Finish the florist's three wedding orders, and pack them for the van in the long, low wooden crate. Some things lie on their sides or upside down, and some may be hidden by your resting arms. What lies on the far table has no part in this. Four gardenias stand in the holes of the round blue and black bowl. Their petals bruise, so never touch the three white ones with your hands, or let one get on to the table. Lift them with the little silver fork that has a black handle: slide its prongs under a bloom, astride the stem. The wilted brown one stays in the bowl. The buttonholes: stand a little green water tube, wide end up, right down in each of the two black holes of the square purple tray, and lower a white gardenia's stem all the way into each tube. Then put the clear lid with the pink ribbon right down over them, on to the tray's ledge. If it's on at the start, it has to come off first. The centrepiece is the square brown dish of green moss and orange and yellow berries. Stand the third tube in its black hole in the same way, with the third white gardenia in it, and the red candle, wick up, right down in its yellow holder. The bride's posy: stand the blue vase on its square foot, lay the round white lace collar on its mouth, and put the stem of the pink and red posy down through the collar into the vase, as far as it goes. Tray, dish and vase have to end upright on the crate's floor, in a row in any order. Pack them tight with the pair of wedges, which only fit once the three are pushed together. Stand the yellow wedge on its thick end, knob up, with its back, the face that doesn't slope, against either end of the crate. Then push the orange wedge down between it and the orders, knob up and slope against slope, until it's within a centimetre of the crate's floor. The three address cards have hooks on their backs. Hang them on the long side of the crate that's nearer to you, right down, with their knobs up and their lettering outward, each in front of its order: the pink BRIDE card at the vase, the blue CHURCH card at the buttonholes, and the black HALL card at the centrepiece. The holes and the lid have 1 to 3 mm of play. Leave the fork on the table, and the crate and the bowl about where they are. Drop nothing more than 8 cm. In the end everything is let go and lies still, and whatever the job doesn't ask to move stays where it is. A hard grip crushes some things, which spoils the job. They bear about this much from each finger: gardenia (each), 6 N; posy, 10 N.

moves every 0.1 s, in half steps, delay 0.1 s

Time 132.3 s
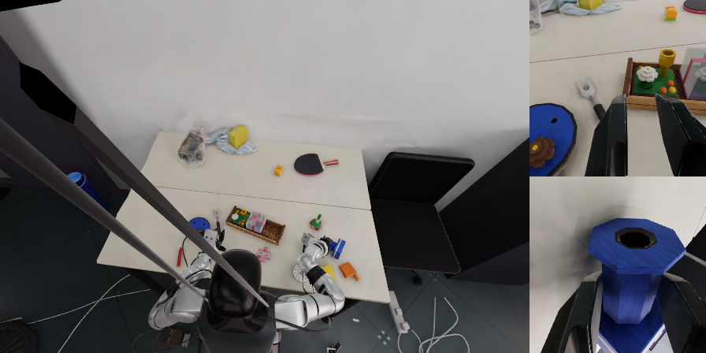C551 R580744356558567546530429564036e563707296 L465724362526526593596500473021e425719284

hold
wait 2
R498482500
R498462500
R482444507511498513490
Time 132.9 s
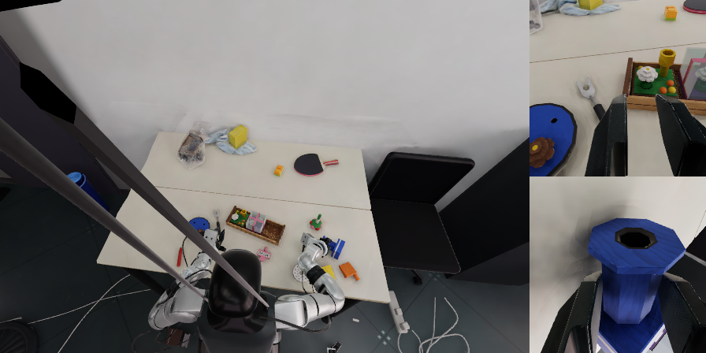C551 R578743356557568545531431565036e563706296 L465724362526526593596500473021e425719284

R471430516523498525490
R429430526537494552490
R406432531546492570490
R388434536553490583490
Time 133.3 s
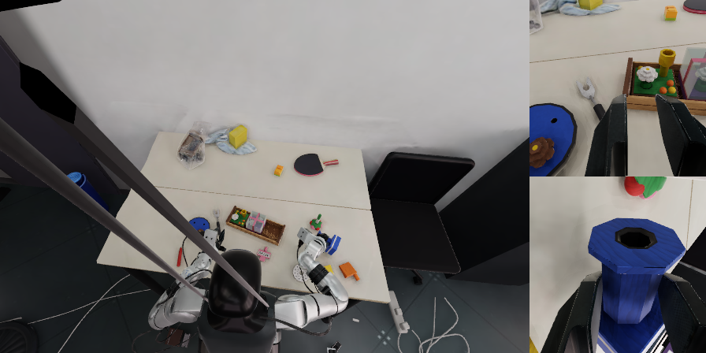C551 R569735358540573555544431558036e564705296 L465724362526526593596500473021e425719284

R390434538555490585490
R394436538555492583490
R396440538555492581490
R410452531546494572490
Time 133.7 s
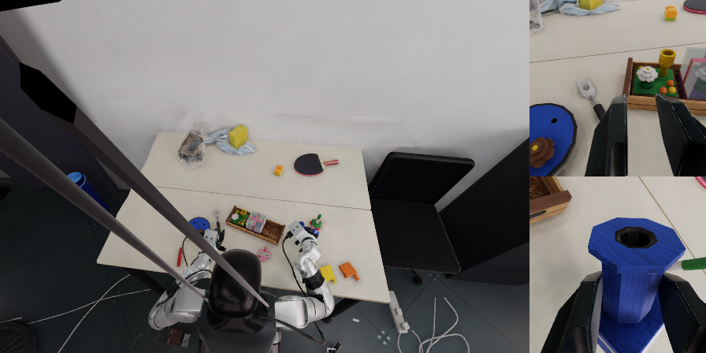C551 R546727364497563577576451543036e555717294 L465724362526526593596500473021e425719284

R421462526539494560490
R437474522531496544490
R443484517524494535490
R447494515518496529490
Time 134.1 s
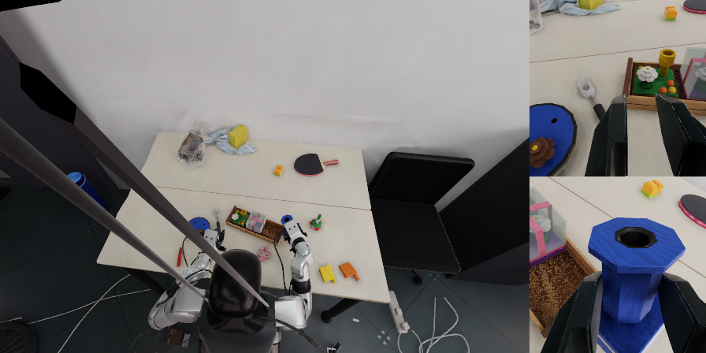C551 R532722369475540588589475537036e540726293 L465724362526526593596500473021e425719284

R445498513516494529490
R443500511514494529490
R445500511514494527490
R448500509513496523490
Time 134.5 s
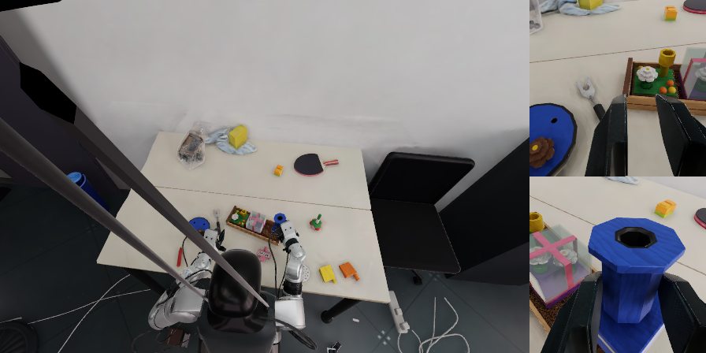C551 R523723371468528591593489536036e531729291 L465724362526526593596500473021e425719284

R454502507511496519490
R468498504509496512490e485502491 Le500500502
R476502501506494508490
R480510501506494504490
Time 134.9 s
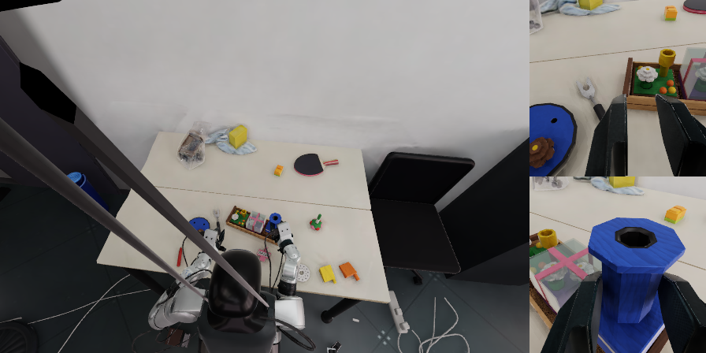C551 R519724372466521592594498535036e526730289 L465724362526526593596500473021e425719284

R482508501504496504490
R484498501504496502490
R484492499504496502490
R484490499504496502490
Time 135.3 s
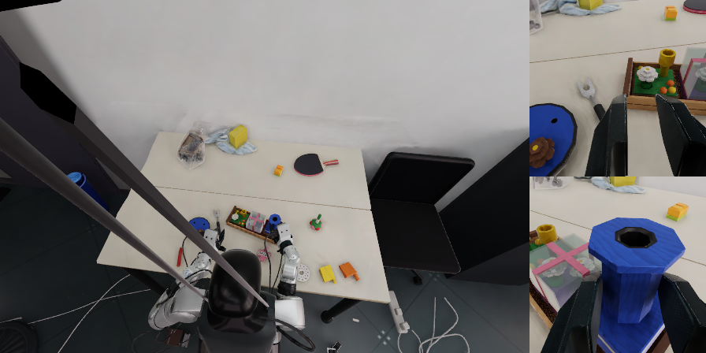C551 R519727372466520592594498535036e525730288 L465724362526526593596500473021e425719284

R484490499504496502490
R486492499504494502490
R488492499
R492494498
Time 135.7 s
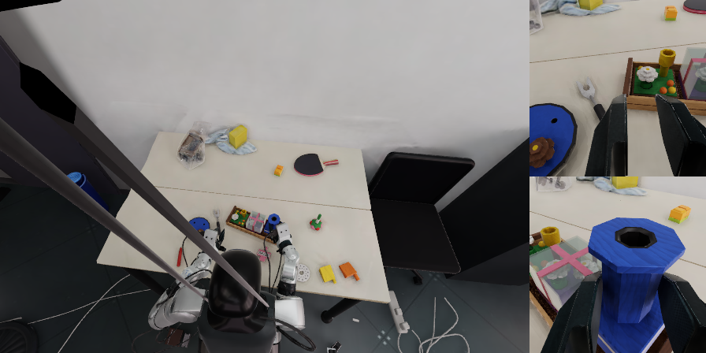C551 R518726372464519592593498536036e525730288 L465724362526526593596500473021e425719284

hold
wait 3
R498500500
R496500498
R496508498
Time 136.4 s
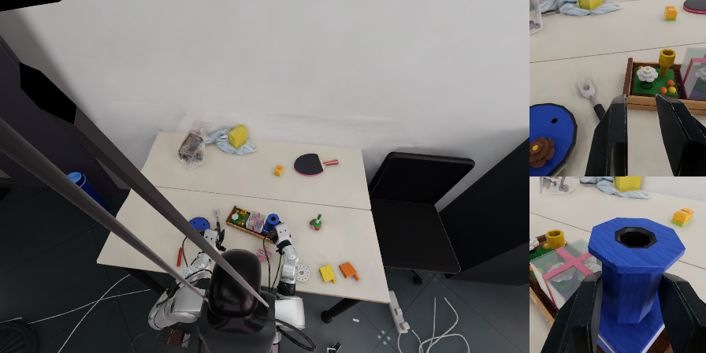C551 R517726372463518591593498538036e525730287 L465724362526526593596500473021e425719284

R498514500
R500518502
R498522500
R498522500
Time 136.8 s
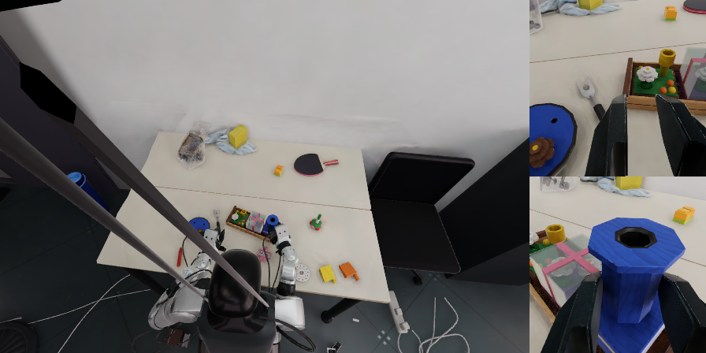C551 R516728372463518591593498538036e525730286 L465724362526526593596500473021e425719284

R498522500
R498520502
R498520502
R500522502
